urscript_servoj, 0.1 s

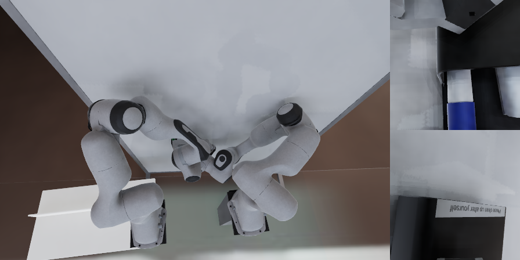R joints -50 79 38 -147 126 114 -15, 333 7 166, 74 66 -9, -67 73 -13, 0. L joints 13 38 -52 -155 145 93 72, 372 -4 240, 94 -4 -35, 6 100 4, 29. Camera -128 4 1289, 46 -3 -89, -11 -99 -2
servoj([-0.8813, 1.3707, 0.6622, -2.5716, 2.2025, 1.9924, -0.2697]) # right
rq_move(255) # right
servoj([0.2239, 0.6653, -0.9074, -2.7111, 2.5277, 1.6272, 1.2519]) # left
rq_move(159) # left

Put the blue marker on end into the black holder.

servoj([-0.8899, 1.3591, 0.6704, -2.5687, 2.1965, 1.9995, -0.2525]) # right
servoj([0.2321, 0.6492, -0.9308, -2.7314, 2.5077, 1.6248, 1.2485]) # left
rq_move(161) # left
